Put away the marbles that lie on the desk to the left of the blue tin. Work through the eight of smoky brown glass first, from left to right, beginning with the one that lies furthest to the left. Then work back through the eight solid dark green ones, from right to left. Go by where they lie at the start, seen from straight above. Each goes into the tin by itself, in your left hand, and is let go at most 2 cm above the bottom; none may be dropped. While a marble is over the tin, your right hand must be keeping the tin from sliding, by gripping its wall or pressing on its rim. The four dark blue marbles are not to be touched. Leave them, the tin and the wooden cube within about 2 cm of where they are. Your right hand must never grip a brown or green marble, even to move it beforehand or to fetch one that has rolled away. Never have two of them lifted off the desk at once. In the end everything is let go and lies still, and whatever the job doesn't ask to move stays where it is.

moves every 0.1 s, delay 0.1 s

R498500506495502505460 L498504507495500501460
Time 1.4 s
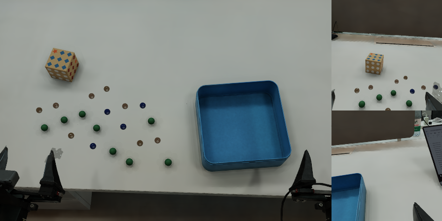C566 R571681308502508600599511497090 L428678309510506599599492490090

R496500513489504510460 L496509514491501502460
R496495516488506514468 L495507517490502502460
R497491517490507515487 L496502516491502502475
R496494517489507515500 L497501514491502502487
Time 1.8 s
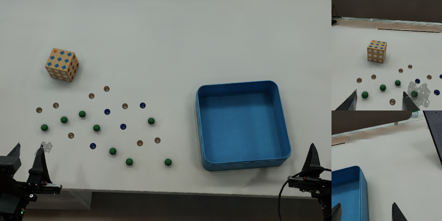C566 R570683312505525597597520490048 L427683314511521597599492491041

R496497517488507515500 L497502513490502503500
R496500516487507515500 L497503513489502503500
R496501515486506515500 L497505512488502503500
R495501515486506515500 L496506511488502503500
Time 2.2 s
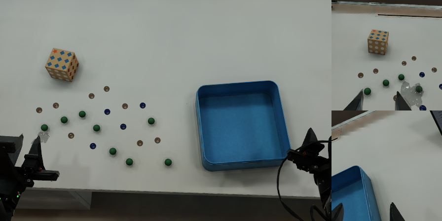C566 R568683319508542591591534477046 L425685319512535593599493490033

R494503515486506515500 L496506510488502503500
R494503515486506514500 L497506510488502503500
R495503515486506514500 L497507509487502503500
R495503514485506515500 L497507509487501503500
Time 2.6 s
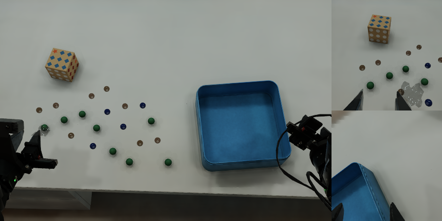C566 R566684325506559581582543463046 L424688323512551585599495489033

R494504514485506515500 L497507509487501503500
R494504513485506515500 L496507508487501503500
R494504513485506515500 L495507508487501504500
R494504513485506514500 L495507507487501504500
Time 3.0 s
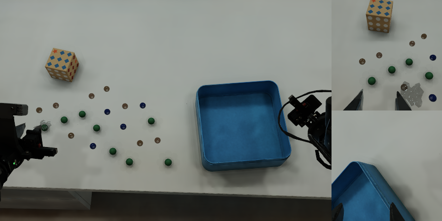C566 R564685331500574568571548448046 L424690326512565575599496488033

R494505513485505514500 L495507507487501503500
R494505512485505514500 L495507507486501503500
R494505512485506515500 L495508507486501503500
R493505512485506515500 L495508507486501504500
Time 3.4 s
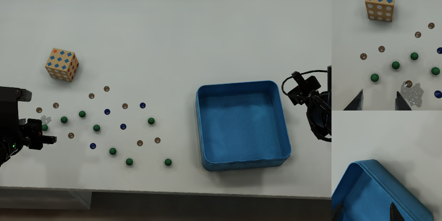C566 R563687337491584553558548434046 L422693330511577563599496487033

R493505511485506514500 L495508506487501504500
R493504511485506514500 L494507506487501504500
R493504511484506515500 L494508506486501503500
R493505510484505515500 L495508506486501503500
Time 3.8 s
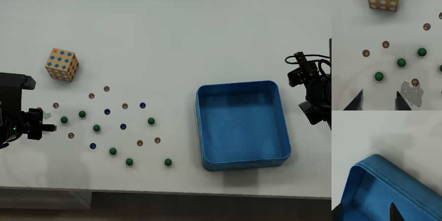C566 R561689343480590538544543421046 L421695334509586550599498486033

R492505509484505515500 L495508505486501503500
R492505509484505514500 L495508505486501504500
R492504510484506514500 L495509505486502503500
R491504509484506515500 L495509505485502503500
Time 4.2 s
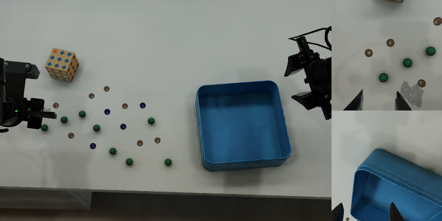C566 R559692349467591523531534411046 L419698337506594535599499485033

R491504508484506515500 L495509506485502503500
R491504507484506515500 L494509506485501504500
R490505507483506515500 L494510505485501504500
R490505507483506515500 L494511505485502503500
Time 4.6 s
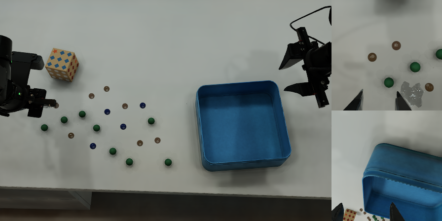C566 R557695355453588510519521404046 L418702342504598518599499484033

R490504505485505514500 L495511505486502503500
R492501501489504511500 L496507502490501502500
R492499498491503508500 L496505500493500502500
R493498497493502507500 L496504501495501501500
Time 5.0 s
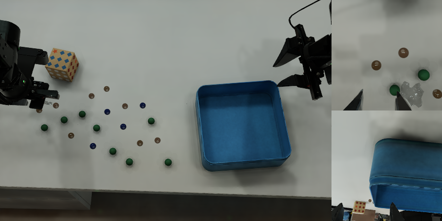C566 R554698358442581501511509401046 L417706345502600505598499483033

R493499498494502507500 L496505502496501501500
R494499498494502506500 L496505501496501501500
R494498498494502506500 L496504501496500501500
R494498498494502506500 L496505502496500501500
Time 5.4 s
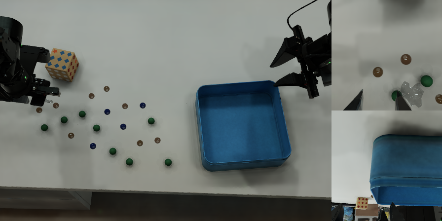C566 R553699359437578497509503400046 L416708347501600501598499482033

R495498497495502505500 L496504500497500501500
R496497497496501503500 L497501498
R497495497497501502500 L498499497
R498495496498500502500 L498499497
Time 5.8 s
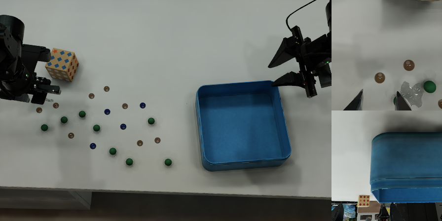C566 R552700360435576495507500400046 L416709349501600500598499482033

R497496496 L498499496
R497496497 L498499496
R498496498 L498499497
R499497498 L499499499
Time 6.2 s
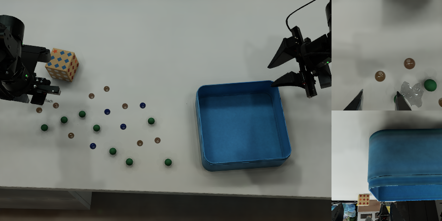C566 R552699359434575495507499400046 L416709348501600499598499482033

L499500499
hold
hold
hold
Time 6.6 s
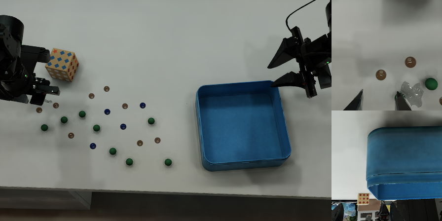C566 R551699359434575494507498400046 L415709348500600498598499482033

hold
R495506499 L500508500
R491511498 L500515500
R492509501 L500513501
R491507502 L499511502
R492506502 L499510501
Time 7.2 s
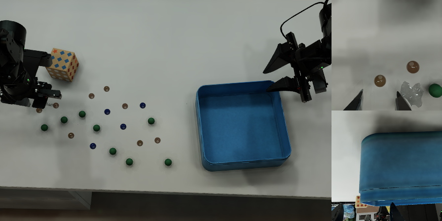C566 R549703357434574493507497400046 L415713347500600498598499482033

R492507502 L499511500
R493505502 L500509501
R494504502 L500508501
R494504502 L500508501
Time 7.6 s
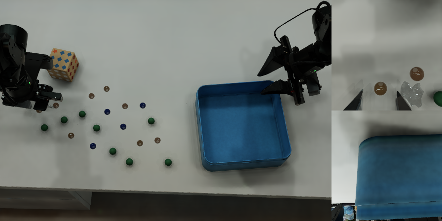C566 R547706357434574493507497400046 L415716347500600499598499482033

R494504502 L500508500
R494503502 L500507500
R497501502 L500504500
R498499502 L500503501
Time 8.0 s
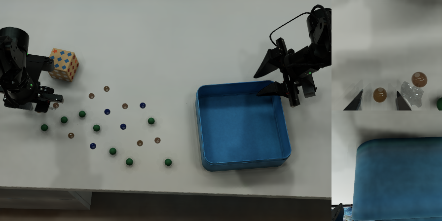C566 R545708357434575493507497400046 L415718347500600499598499482033

R499498502 L500502500
R500498502
R499498502
R499498502
R500499502
hold
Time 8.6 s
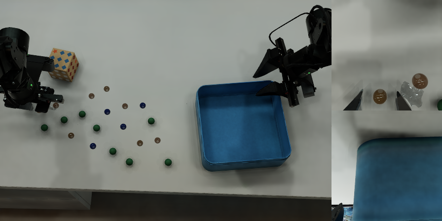C566 R545708357434575494507498400046 L415718347500600499598499482033

hold
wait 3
R500500500500501500460 L500500500500500500468
R500500500500501500460 L500500500500500500468
R500500499500500500468 L500500500500500500482
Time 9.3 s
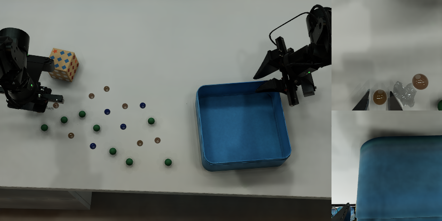C566 R545708358434575495506499400023 L415718347500600499598499482016

R500501499500500500487 L500500500500500500488
L500500500500500500488
L500500500500500500488
hold
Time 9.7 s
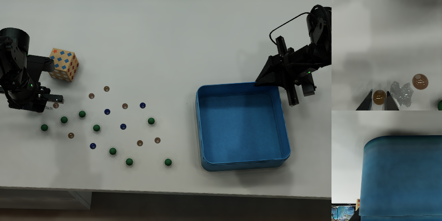C566 R545707358434575496506500400003 L415718347500600499598499482013

L503487500
L507474500
L515466500501500500490
L522463499503500499490
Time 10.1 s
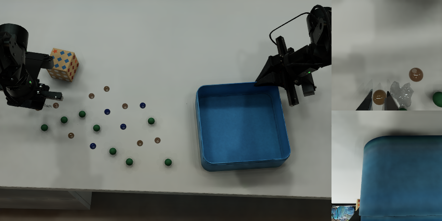C566 R545707358434575496506500400003 L416714348500600498598499481013

L521470499
L523474499503499499490
L527475499503499499490
L534477500504499498490
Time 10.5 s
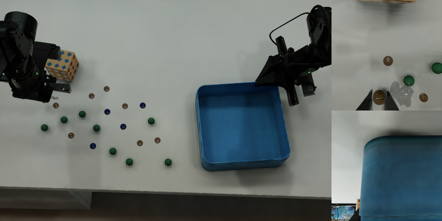C566 R545707358434575496506500400003 L424704348500600501598500481013

L536481500505499498490
L537488500505498498490
L537492501505498498490
L537495501506498497490
